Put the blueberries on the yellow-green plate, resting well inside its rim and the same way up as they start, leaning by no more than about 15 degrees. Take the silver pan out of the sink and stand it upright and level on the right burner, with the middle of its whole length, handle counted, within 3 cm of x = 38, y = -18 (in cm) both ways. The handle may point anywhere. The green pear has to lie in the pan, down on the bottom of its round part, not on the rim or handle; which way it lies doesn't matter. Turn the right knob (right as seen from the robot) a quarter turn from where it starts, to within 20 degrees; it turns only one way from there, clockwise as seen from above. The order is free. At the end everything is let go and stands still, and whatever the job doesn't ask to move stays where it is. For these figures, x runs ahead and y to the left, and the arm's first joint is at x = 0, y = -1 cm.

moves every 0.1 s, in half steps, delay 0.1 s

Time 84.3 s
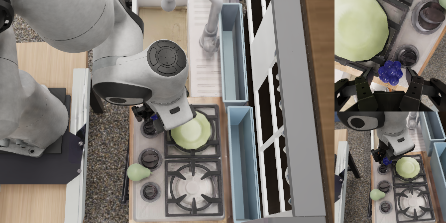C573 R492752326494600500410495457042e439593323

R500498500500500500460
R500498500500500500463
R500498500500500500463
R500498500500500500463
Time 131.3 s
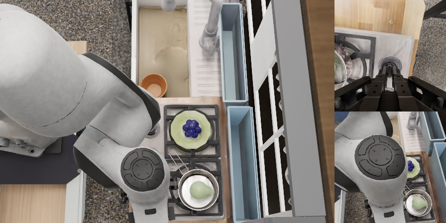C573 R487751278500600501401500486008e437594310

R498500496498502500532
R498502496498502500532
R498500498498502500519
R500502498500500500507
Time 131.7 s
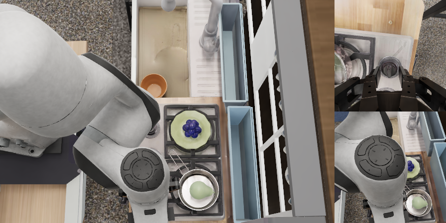C573 R487751277500600501401500487037e437594310

hold
hold
hold
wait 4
R500478500
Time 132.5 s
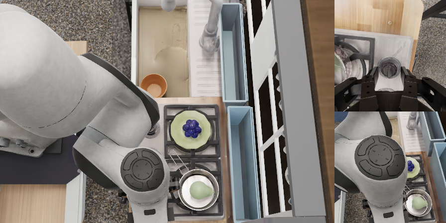C573 R487751277500600500401500487040e436594310

R500456500
R500424500
R498396500
R498394498
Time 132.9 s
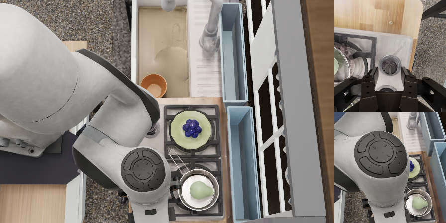C573 R488747278500600501401500487040e432593312

R496404496
R490436493
R486466493496504502500
R482490493496504504500
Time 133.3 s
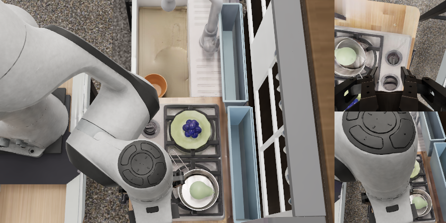C573 R489734278502600502401502486040e418590319

R482500493496504506500
R485502491496504506500
R487500491496504504500
R491500491498504504500
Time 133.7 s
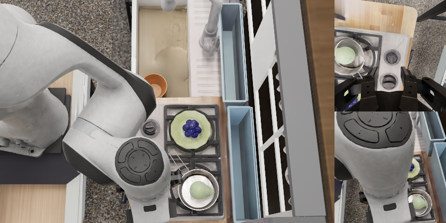C573 R488733278501600501401502486040e416590320

R494500494
hold
hold
R504498502
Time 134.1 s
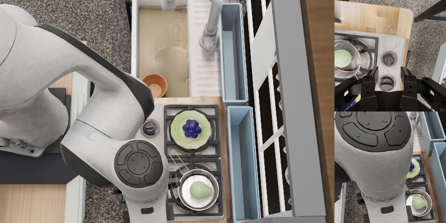C573 R487734277500600501401500488040e416590320

R504498502
R504498500
R502498498
R502498498
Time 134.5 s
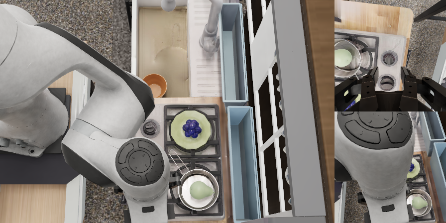C573 R487734278500600500401500487040e416590320

hold
hold
hold
hold
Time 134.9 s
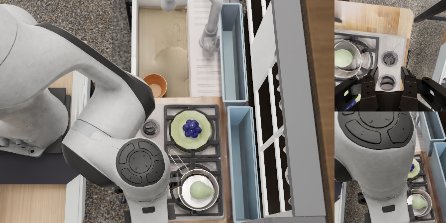C573 R487733277500600500401500488040e416590320

hold
hold
hold
hold
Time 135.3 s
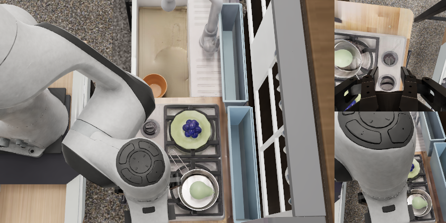C573 R487733277500600500401500488040e416590320

hold
hold
hold
hold
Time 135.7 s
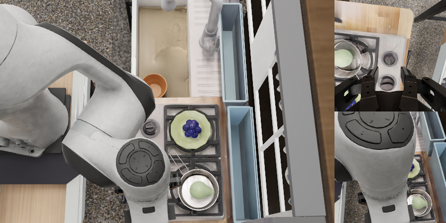C573 R487733277500600500401500488040e416590320

done
